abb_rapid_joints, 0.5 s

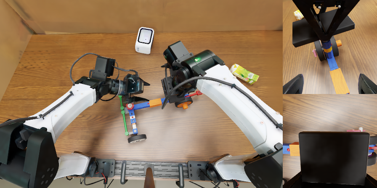R joints 29 93 80 -67 -1 15, 296 -88 183, 18 9 -98, 25 -97 -4, 62. L joints -15 89 53 -21 59 63, 284 20 184, 4 -90 -43, -99 4 -17, 60. Camera 42 6 748, 38 5 -92, 2 -100 -5
T_ROB_R: MoveAbsJ [29.0,92.7,80.4,-67.5,-0.5,15.5], vmax, fine, tool0;
T_ROB_R: g_MoveTo 62.2;
T_ROB_L: MoveAbsJ [-15.3,89.3,52.9,-21.1,58.8,63.4], vmax, fine, tool0;
T_ROB_L: g_MoveTo 59.9;

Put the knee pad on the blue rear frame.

T_ROB_R: MoveAbsJ [29.2,92.7,79.3,-66.5,0.1,16.1], vmax, fine, tool0;
T_ROB_R: g_MoveTo 59.4;
T_ROB_L: g_MoveTo 59.8;
